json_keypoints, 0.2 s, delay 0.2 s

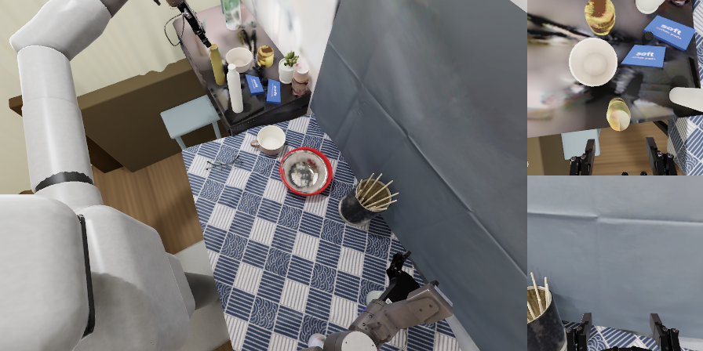R 569 -240 249, 95 14 -29, 14 -99 0, 70. L 420 658 278, 34 -4 -94, -9 -100 0, 61. Camera 245 -99 849, 19 35 -92, 89 -46 0
{"right": {"points": [455.2, -256.2, 284.3, 562.4, -195.0, 249.5, 575.2, -284.3, 249.0]}, "left": {"points": [378.7, 661.9, 390.9, 415.8, 617.4, 278.2, 423.4, 698.0, 278.0]}}

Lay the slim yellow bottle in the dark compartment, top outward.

{"left": {"points": [384.2, 661.5, 374.6, 421.3, 617.3, 262.0, 428.8, 697.2, 261.6]}}
